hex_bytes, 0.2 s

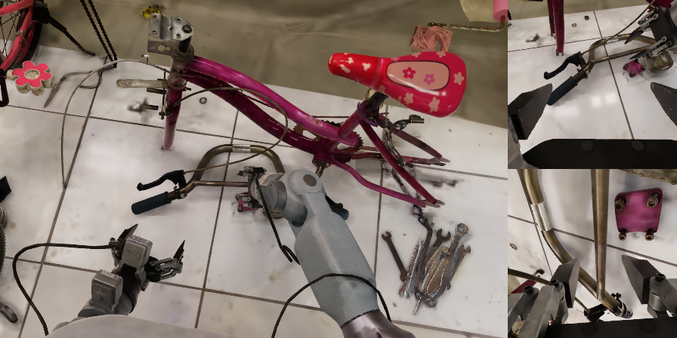R -35 1119 372, -42 84 35, -3 37 -93, 47. L -188 966 218, 25 60 76, 95 1 -32, 101. Camera 1196, 0 94 35, 100 0 0

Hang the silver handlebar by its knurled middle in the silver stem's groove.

7EA7FE8CE7FF7FB7FA8D97FF8078007F980080B000
